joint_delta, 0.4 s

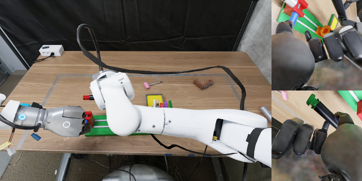R joints -12 -14 -80 -116 -82 -58 75, 454 146 167, 5 -5 -100, -100 -4 -5, 18, tips -54 -151 226, -52 -177 225, -27 -140 130, -8 -146 121, 9 -152 116. L joints 88 69 -21 -131 109 -50 39, 356 227 129, 68 4 -74, 7 -100 1, 34, tips -61 150 219, -61 193 218, -28 152 127, -8 158 118, 9 162 111. Camera 64 4 642, 67 3 -74, 2 -100 -2

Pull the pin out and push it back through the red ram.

R460509451516457470495483t500501500i500500500 L507490504495531495522502t500501500i500500500m500500500r500500500
